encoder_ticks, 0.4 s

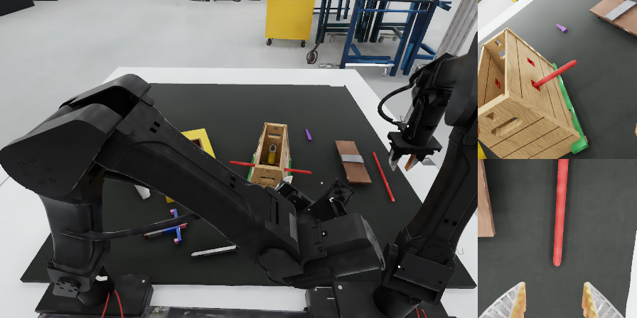R joints -21 106 80 -63 2 -19, 317 -416 103, 0 -3 -100, -5 -100 3, 31. L joints -94 108 67 -12 -72 -23, 135 -126 179, 93 -25 -26, -35 -81 -48, 90. Camera -208 -4 563, 76 3 -65, 4 -100 0
1814,3260,2960,1332,2067,1828,31,976,3281,2813,1906,1224,1787,90

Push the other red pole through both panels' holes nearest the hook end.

1794,3302,2939,1399,2039,1847,32,976,3281,2813,1906,1224,1787,90
